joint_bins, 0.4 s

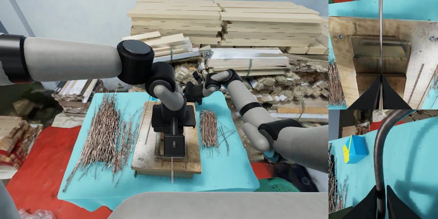R joints -28 0 -5 -64 54 66 -4, 633 -8 32, 33 71 -62, 10 -68 -73, 12. L joints -75 54 -78 -129 -24 -23 -75, 331 39 157, 1 0 -100, 2 100 0, 3. Torso joints 708. Base. Camera 64 60 530, 70 0 -71, 0 -100 0

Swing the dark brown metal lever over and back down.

132 139 115 109 119 107 107 21 128 128 128 128 128 128 128 0 128 128 128 128
